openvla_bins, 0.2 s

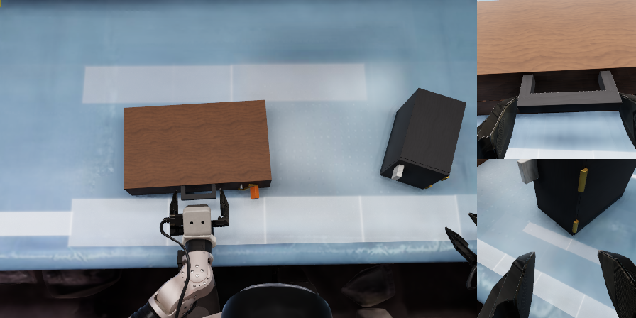R 414 123 841, -42 -63 65, 88 -46 13, 50. L -79 74 906, -5 -77 63, 100 -5 2, 83. Camera 940, 0 -27 -96

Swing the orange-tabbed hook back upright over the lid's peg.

128 128 128 128 128 128 152 128 128 128 127 129 129 255
